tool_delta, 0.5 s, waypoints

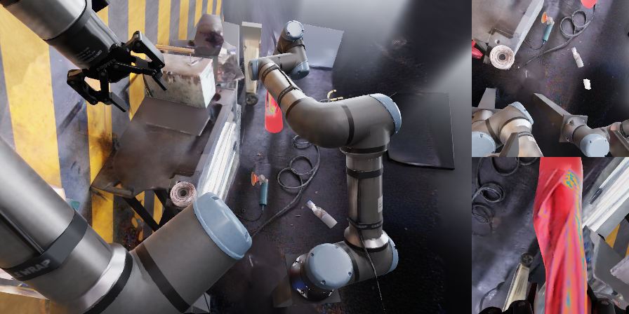R 166 757 1004, -10 90 42, -93 7 -37, 45. L -179 320 358, 32 94 13, 91 -34 25, 87. Camera 1850, -2 82 57, 100 2 0

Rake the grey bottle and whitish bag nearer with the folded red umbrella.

R582302632518491525461 L500500500501501501500
